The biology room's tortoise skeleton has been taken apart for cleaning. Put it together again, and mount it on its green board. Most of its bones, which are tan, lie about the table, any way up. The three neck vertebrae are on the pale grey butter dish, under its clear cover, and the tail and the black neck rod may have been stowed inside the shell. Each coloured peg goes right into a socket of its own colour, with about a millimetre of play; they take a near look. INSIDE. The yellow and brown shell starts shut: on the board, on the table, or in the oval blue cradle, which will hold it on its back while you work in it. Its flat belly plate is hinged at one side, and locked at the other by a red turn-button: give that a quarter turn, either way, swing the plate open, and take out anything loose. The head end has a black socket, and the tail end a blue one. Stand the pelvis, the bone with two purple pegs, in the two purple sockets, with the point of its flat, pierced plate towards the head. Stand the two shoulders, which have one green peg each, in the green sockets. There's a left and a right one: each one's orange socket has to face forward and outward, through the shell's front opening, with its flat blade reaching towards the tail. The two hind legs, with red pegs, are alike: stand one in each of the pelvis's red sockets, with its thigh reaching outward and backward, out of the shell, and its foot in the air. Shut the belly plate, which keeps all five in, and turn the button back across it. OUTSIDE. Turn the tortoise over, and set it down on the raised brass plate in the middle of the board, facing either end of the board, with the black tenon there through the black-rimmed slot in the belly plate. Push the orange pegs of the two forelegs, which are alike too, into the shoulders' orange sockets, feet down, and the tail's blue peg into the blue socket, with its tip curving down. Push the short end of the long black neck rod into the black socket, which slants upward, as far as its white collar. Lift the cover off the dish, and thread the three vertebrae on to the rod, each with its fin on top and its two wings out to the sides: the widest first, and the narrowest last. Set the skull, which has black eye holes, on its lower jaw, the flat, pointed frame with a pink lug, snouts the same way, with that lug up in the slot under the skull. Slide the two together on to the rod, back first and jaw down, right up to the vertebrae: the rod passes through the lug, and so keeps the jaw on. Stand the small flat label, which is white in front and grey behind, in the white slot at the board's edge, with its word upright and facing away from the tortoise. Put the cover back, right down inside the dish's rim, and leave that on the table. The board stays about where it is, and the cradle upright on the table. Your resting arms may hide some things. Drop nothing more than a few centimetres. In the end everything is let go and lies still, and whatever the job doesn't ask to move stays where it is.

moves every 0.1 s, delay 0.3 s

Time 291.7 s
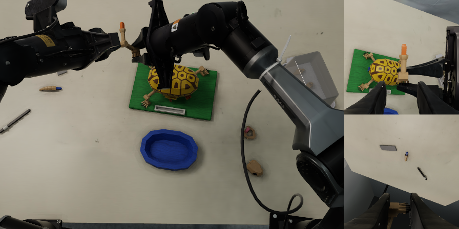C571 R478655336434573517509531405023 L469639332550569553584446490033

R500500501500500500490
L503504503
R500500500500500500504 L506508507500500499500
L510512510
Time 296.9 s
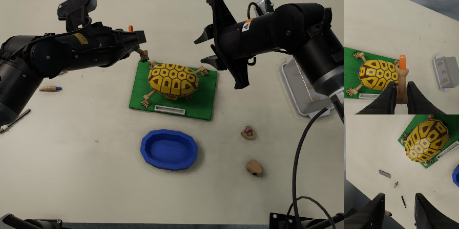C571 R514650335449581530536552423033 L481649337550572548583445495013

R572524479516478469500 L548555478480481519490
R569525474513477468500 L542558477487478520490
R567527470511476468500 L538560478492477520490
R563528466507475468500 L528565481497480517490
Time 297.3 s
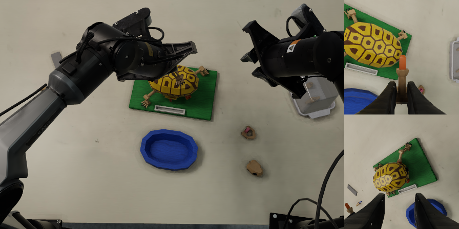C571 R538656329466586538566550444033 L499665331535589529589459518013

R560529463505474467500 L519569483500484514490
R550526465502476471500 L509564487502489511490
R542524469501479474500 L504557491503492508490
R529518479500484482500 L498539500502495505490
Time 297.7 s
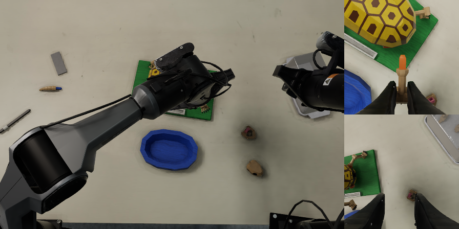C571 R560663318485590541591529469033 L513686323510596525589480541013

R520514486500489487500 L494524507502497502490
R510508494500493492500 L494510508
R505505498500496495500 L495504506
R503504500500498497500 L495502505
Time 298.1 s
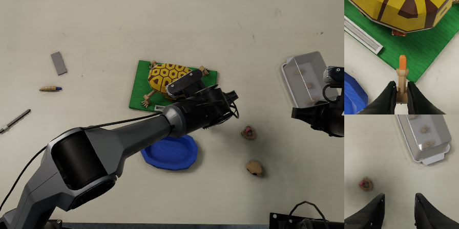C571 R572669308498592540599507488033 L515702320499596527587487548013

R501504501 L494503504
R501504501 L494503504
R501504501 L494502503
R501503501 L495502503
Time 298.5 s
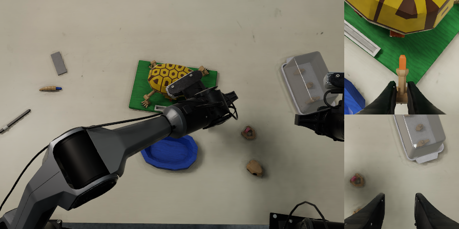C571 R574670306501592540600502492033 L515704321500596528587486547013

R500502501 L497501502
hold
hold
hold
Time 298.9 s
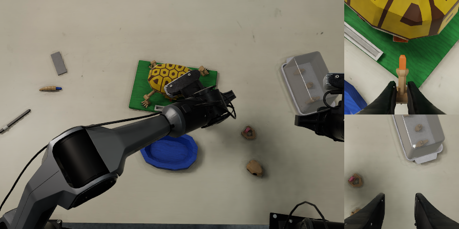C571 R575671306502592540600501493033 L514705321499596528587487548012

hold
L498501501499503501490
L496501502499505502490
L494501503498507503490
L494501502498508503490
L496501500498506502490
L498501498498503501490
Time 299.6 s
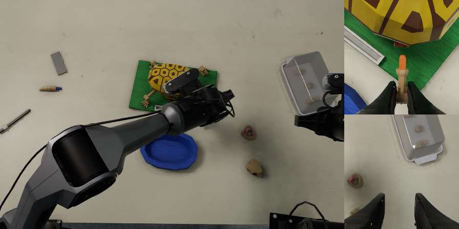C571 R575671307502591540600501493033 L513705322498596528588488546013

L499500498
hold
L499499500
hold
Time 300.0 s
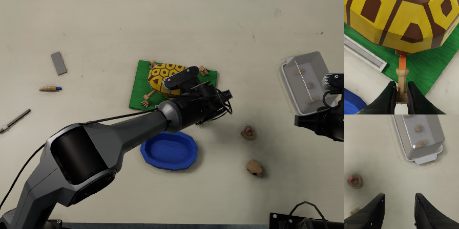C571 R575671307502591540600501493033 L511705323498596527591491541012

L499499501
L499499502
L499498504
L498499505
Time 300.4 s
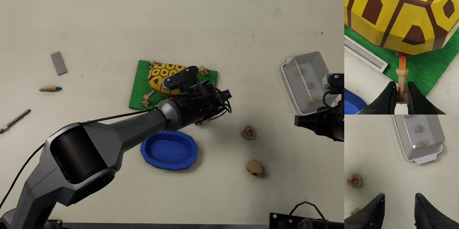C571 R575671307502591540600501493033 L511706323498596527591491541013

L498499507501500500490
L497499510
L496499511504499502490
L496500512506499503490
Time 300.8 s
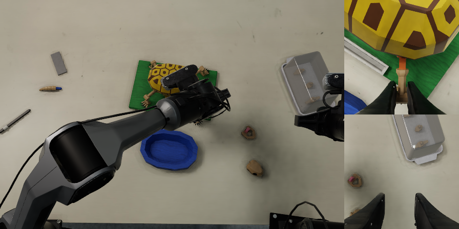C571 R575671307502591540600501493033 L510706324498596526591491541013

L496500510506499503490
L498500506503499502490
L499501503
L499501502
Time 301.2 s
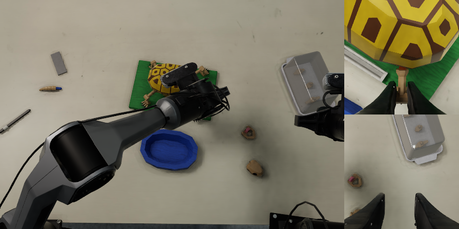C571 R575671307502591540600501493033 L509706326496595530591491540013

L499501502
L499501502
hold
hold
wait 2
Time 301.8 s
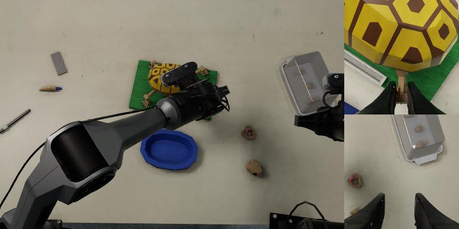C571 R575671307502591540600501493033 L509705327496595531591491541013

hold
L500500500501500500514
L500500500501500500512
L499501500500500500509
L500499498
L500499497
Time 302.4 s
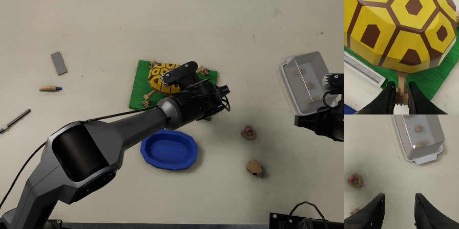C571 R575671307502591540600501493033 L509706328495595532591491541019

L500499497
L501489494
L502480491
L503473490
L503470490
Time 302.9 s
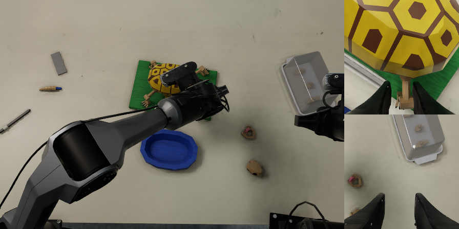C571 R575671307502591540600501493033 L509706328494595532591492541023

L504477492
L504485495
L503491497
L503493497
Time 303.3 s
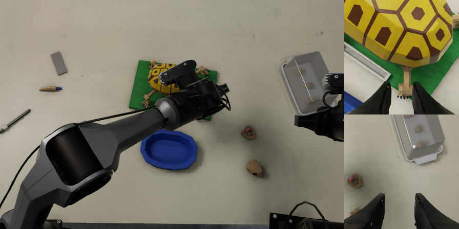C571 R575671307502591540600501493033 L509701326494595532590491542023

L504493497
L504493497
L503494498
L502496499
L501498500
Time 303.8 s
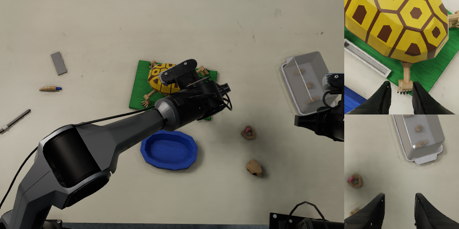C571 R575671307502591540600501493033 L509699325494595532590491542023

hold
hold
hold
hold
